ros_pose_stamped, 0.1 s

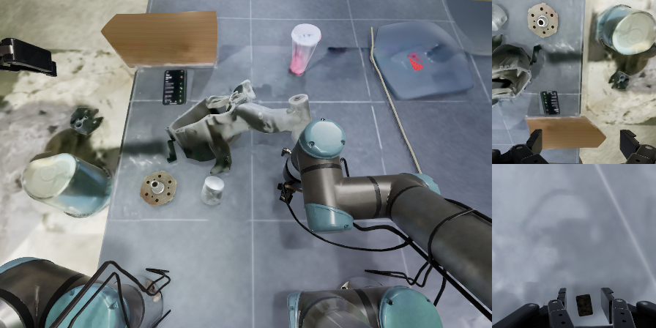R 305 -112 21, 3 6 -100, -90 44 0, 43. L 371 352 413, 49 2 -87, -2 100 2, 87. Camera 72 2 749, 38 0 -92, 1 -100 0
right_pose: {position: {x: 0.3054, y: -0.1117, z: 0.0212}, orientation: {x: -0.527, y: 0.849, z: 0.020, w: 0.028}}
right_gripper: {position: 0.0430}
left_pose: {position: {x: 0.3710, y: 0.3523, z: 0.4130}, orientation: {x: -0.007, y: 0.968, z: 0.011, w: 0.251}}
left_gripper: {position: 0.0874}

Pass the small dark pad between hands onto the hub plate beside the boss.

right_pose: {position: {x: 0.3052, y: -0.1096, z: 0.0142}, orientation: {x: -0.527, y: 0.849, z: 0.020, w: 0.027}}
right_gripper: {position: 0.0435}
